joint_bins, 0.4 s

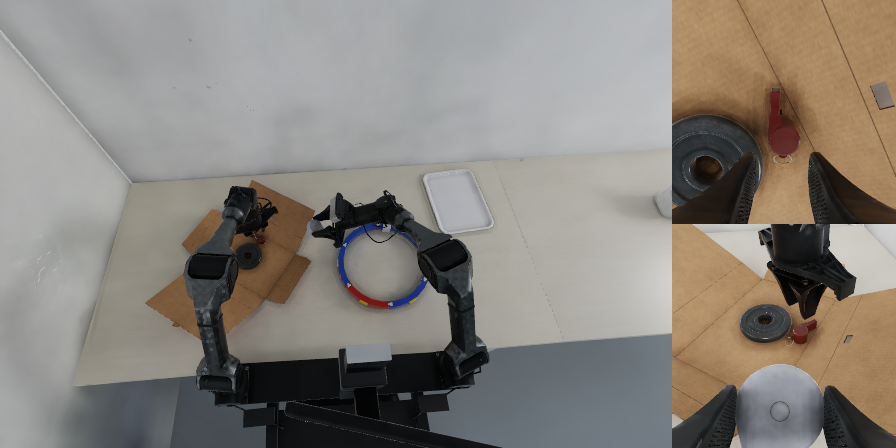R joints 21 124 -86 80 57 -111, 402 49 162, 6 89 -45, 99 -9 -4, 50. L joints -9 124 -96 4 62 -38, 444 250 80, 8 4 -100, 48 -88 0, 31. Camera -99 27 1070, 49 -3 -87, -7 -100 0

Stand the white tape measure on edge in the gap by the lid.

128 128 128 128 128 128 88 132 114 140 91 124 164 76
